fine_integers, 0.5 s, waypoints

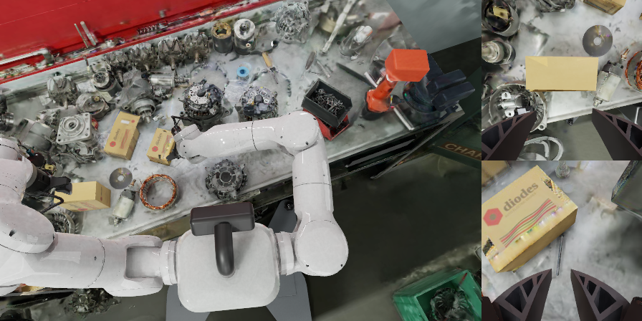R 409 146 62, 33 26 -91, 51 -86 -6, 21. L 236 495 233, 0 0 -100, 3 -100 0, 70. Camera -48 -31 1150, 35 -2 -94, -9 -100 -1
40872,14584,6174,-28144,-7545,-5898,2103,23647,49484,23322,-31386,-475,-29,7033

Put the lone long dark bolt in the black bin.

41826,16056,1239,-27848,-5253,-7121,2230,23652,49471,23311,-31384,-482,-23,7064
